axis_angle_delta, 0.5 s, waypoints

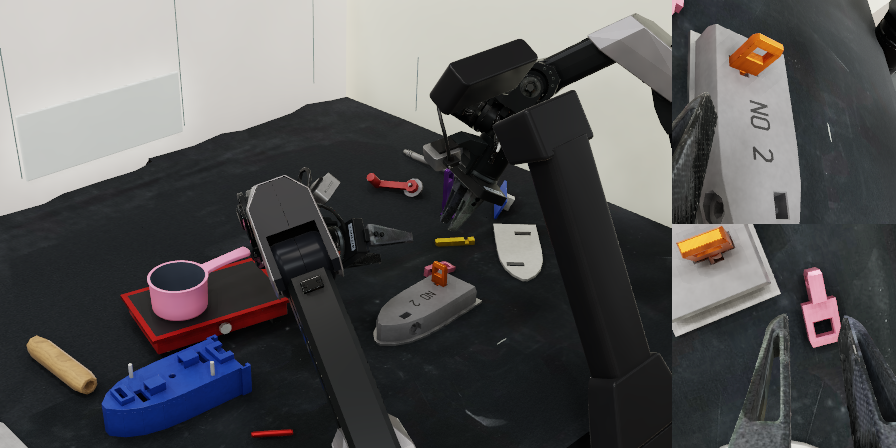R 360 -160 106, 24 44 -87, 94 -34 8, 25. L 354 -14 116, -34 -91 -23, -70 8 71, 93. Camera -491 881 843, 64 -60 -49, -68 -73 0

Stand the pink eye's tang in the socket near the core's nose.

right position: 1.8 -0.7 -3.1; rotation: -0.33 0.39 0.86 14.2; gripper: 2.6
left position: 0.0 0.0 0.0; rotation: 0.34 0.73 -0.60 0.1; gripper: 9.4
